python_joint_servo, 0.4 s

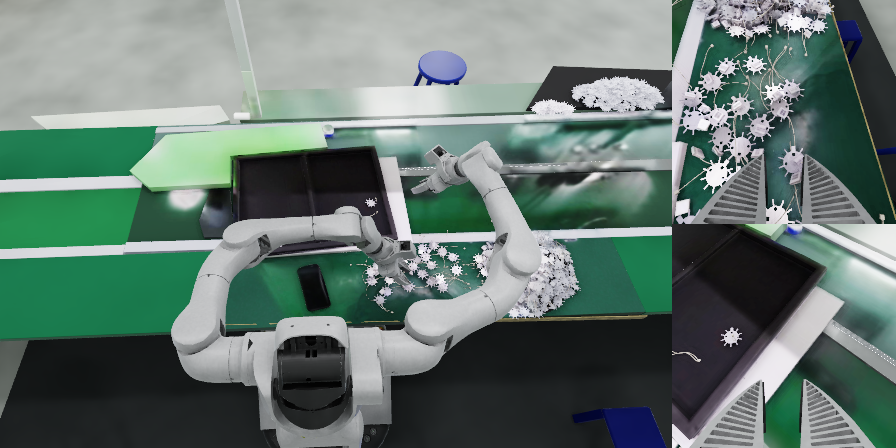R joints 4 -67 -67 -81 37 -55 55, 646 -365 155, 38 32 -87, 65 -76 0, 38. L joints -1 2 85 -93 -60 64 -14, 346 -296 58, -4 -51 -86, -100 8 0, 38. Camera -185 -37 1273, 52 -2 -85, -4 -100 0
right.servo_j([0.066, -1.163, -1.172, -1.407, 0.638, -0.951, 0.961])
right.gripper.move(0.038)
left.servo_j([-0.023, 0.041, 1.477, -1.620, -1.045, 1.114, -0.237])
left.gripper.move(0.038)

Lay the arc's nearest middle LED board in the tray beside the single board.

right.gripper.move(0.039)
left.servo_j([-0.005, 0.022, 1.494, -1.612, -1.078, 1.105, -0.179])
left.gripper.move(0.040)
